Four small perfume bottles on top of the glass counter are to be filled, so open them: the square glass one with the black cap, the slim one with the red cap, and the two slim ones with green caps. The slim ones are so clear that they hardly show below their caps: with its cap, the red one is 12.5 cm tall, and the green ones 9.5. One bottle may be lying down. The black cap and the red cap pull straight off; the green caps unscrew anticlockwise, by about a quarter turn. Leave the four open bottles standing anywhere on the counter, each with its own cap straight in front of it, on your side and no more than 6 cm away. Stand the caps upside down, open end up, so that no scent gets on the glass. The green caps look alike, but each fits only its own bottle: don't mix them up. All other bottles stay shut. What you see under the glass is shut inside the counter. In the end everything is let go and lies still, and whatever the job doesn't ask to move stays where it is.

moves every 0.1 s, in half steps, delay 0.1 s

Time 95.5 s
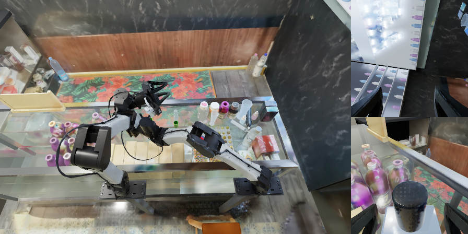C557 R425713386418520553555503584074 L484653385595486529516599495056

R506554499495500487500 L570498439502526500500
R507554497495500487500 L558498449502522500500
R507554497495500487500 L548498457502518500500
R507554497495500487500 L531498472502512500500
R506548499494500489500 L518498481502506500500
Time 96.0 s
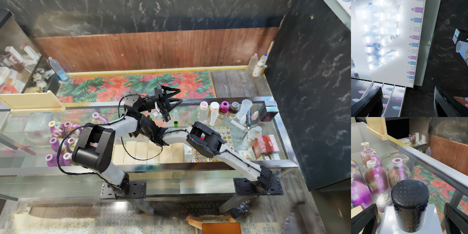C557 R425715386418522553555503584074 L497653377598486514515599492056

R504532499496500491500 L510498490
R502512500 L506498493
R500494502502500500460 L506498493
R498488502502500502460 L506498493
R500490502502500502460 L504498493
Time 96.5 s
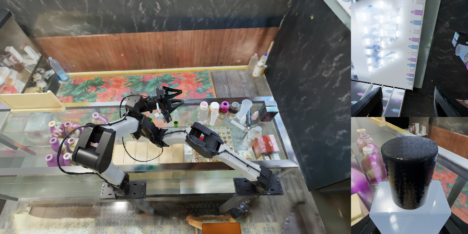C557 R426722386420528552555502584052 L498653376598486513515598492056

R500490502501500504460 L503496495
R502488500501500504460 L501496496
R505486497501500504460 L501496496
R517476489 L501496496
R528464484 L499496496
